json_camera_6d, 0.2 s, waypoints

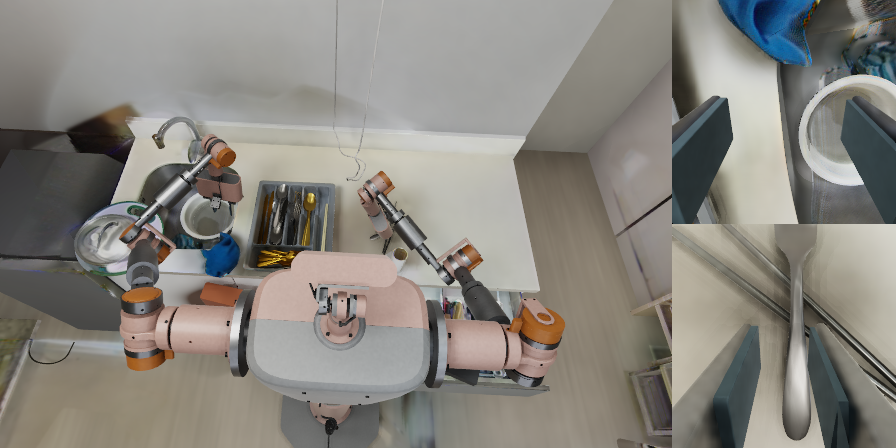R 176 13 1433, 32 33 89, 35 83 -44, 22. L -383 -50 1353, -9 62 78, -98 -19 4, 51. Camera 1293, 2 -49 -87
{"right": {"position": [0.176, 0.013, 1.433], "rotation": [0.883, -0.446, -0.150, 0.345, 0.830, -0.437], "gripper": 0.022}, "left": {"position": [-0.383, -0.050, 1.353], "rotation": [-0.175, 0.759, -0.627, -0.980, -0.193, 0.040], "gripper": 0.051}}

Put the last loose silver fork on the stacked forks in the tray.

{"right": {"position": [0.176, 0.018, 1.438], "rotation": [0.879, -0.452, -0.150, 0.350, 0.827, -0.440], "gripper": 0.022}, "left": {"position": [-0.383, -0.050, 1.353], "rotation": [-0.174, 0.759, -0.627, -0.981, -0.193, 0.039], "gripper": 0.050}}
